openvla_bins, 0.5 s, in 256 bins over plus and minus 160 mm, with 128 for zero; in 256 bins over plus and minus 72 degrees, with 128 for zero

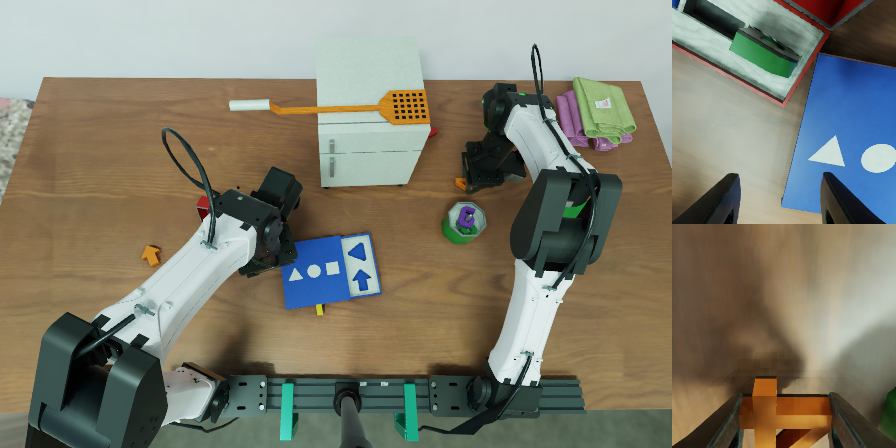R 310 -95 852, -2 41 91, 1 91 -41, 38. L -128 69 713, -6 31 95, 95 -29 15, 39. Camera 794, 1 -34 -94

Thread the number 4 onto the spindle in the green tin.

114 179 64 129 115 93 88 23 119 135 125 126 117 111
